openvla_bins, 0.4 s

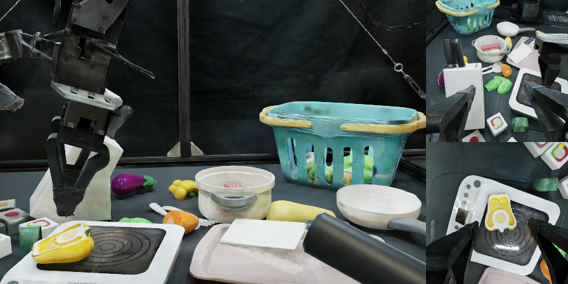R -145 51 456, -31 94 12, -26 -21 94, 58. L -242 -49 553, 92 22 33, 31 12 -94, 58. Camera 247, 0 -98 -21

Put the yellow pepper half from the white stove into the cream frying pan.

123 149 129 128 127 130 255 128 128 128 128 128 128 255
